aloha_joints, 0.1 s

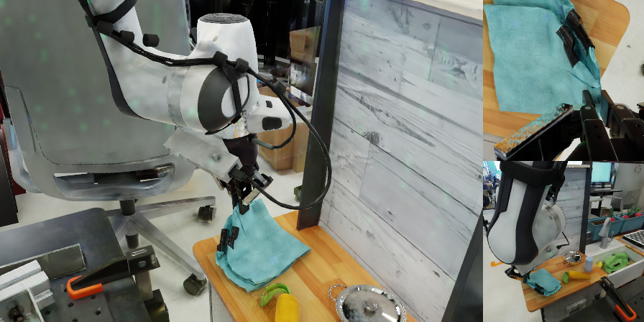R joints 28 56 2 -101 -10 162 15, 558 332 73, 9 4 -100, -40 92 0, 9. Camera 273 -305 590, 35 78 -52, 91 -41 0
[0.483, 0.974, 0.040, -1.755, -0.171, 2.836, 0.253, 0.10]

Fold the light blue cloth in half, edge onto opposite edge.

[0.433, 0.946, 0.074, -1.782, -0.162, 2.836, 0.214, 0.00]
